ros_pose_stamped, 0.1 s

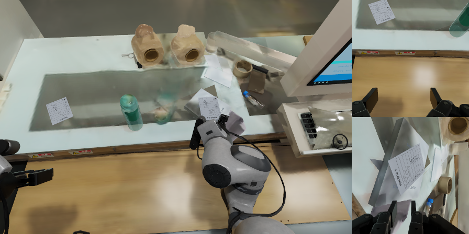R 529 -184 206, 74 -32 -60, 55 -24 80, 26. L 340 410 353, 42 -4 -91, 0 -100 4, 83. Camera 174 53 893, 50 -7 -86, -10 -99 3
right_pose: {position: {x: 0.5294, y: -0.1837, z: 0.2063}, orientation: {x: 0.748, y: 0.488, z: 0.246, w: 0.376}}
right_gripper: {position: 0.0258}
left_pose: {position: {x: 0.3403, y: 0.4095, z: 0.3530}, orientation: {x: 0.977, y: 0.003, z: 0.214, w: 0.019}}
left_gripper: {position: 0.0834}

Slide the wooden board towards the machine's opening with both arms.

right_pose: {position: {x: 0.4910, y: -0.2068, z: 0.2054}, orientation: {x: 0.760, y: 0.537, z: 0.199, w: 0.307}}
right_gripper: {position: 0.0211}
left_pose: {position: {x: 0.3452, y: 0.4064, z: 0.3362}, orientation: {x: 0.975, y: 0.028, z: 0.214, w: 0.054}}
